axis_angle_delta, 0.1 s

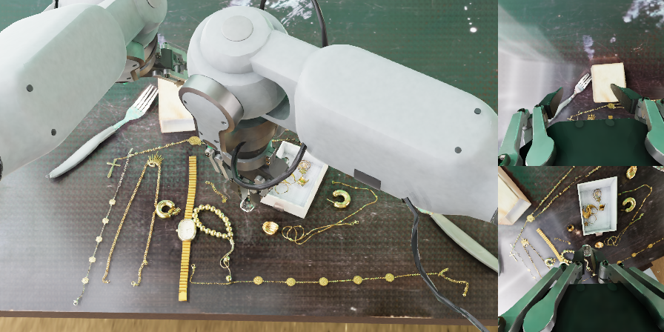R 584 17 49, 7 -3 -100, -62 -79 -1, 16. L 762 139 59, 37 -1 -93, -2 -100 0, 85. Camera 106 69 885, 53 -6 -85, -11 -99 0

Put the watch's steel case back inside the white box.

right position: 1.3 -3.2 -0.1; rotation: -0.60 -0.80 0.00 5.3; gripper: 1.0
left position: 0.0 0.0 0.0; rotation: -0.62 -0.11 0.77 0.1; gripper: 8.6
